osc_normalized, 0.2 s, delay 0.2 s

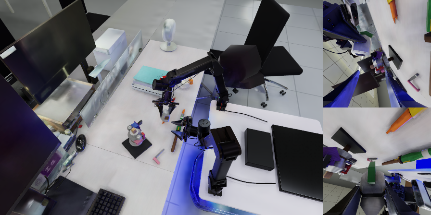R 344 2 132, -9 74 -67, -84 -42 -35, 44. L 279 64 129, 99 -9 -14, -10 37 -92, 58. Camera 201 627 1023, 16 -60 -79, -97 -26 0

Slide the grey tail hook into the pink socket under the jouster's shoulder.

[0.073, 0.094, 0.080, 0.006, -0.338, 0.160, 1.00, 0.017, 0.165, -0.062, -0.276, 0.220, 0.066, 0.08]
